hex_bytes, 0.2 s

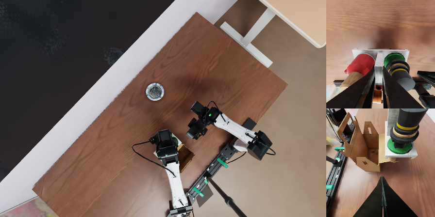R 142 1177 6, -49 65 -57, -75 2 66, 0. L 7 1123 -57, -5 100 6, 70 -1 72, 13. Camera 1345, -1 99 13, 100 1 0

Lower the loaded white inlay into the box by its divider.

800800800800800800FFF8067FE7FC7F880480BFFF
